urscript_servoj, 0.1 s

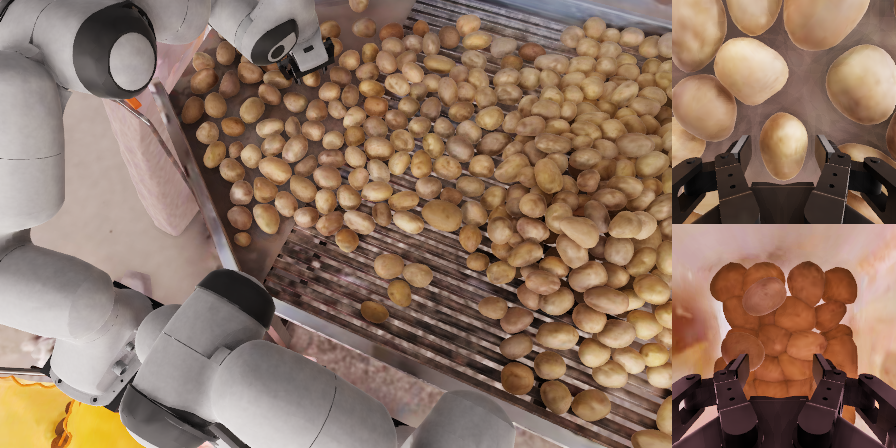R joints 86 67 3 -127 -19 180 134, -39 29 -263, -7 -24 -97, -95 -27 13, 58. L joints 9 48 -16 -96 23 151 67, 706 228 11, 17 -2 -99, -73 67 -14, 56. Camera 34 -153 995, 32 15 -93, 42 -91 0
servoj([1.4931, 1.1710, 0.0529, -2.2140, -0.3303, 3.1463, 2.3409]) # right
rq_move(82) # right
servoj([0.1611, 0.8406, -0.2842, -1.6791, 0.4042, 2.6317, 1.1609]) # left
rq_move(87) # left

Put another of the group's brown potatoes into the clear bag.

servoj([1.4735, 1.0033, 0.0638, -2.3444, -0.3370, 3.1034, 2.3374]) # right
rq_move(103) # right
servoj([0.2018, 0.7246, -0.3343, -1.7289, 0.3799, 2.5582, 1.1774]) # left
rq_move(88) # left
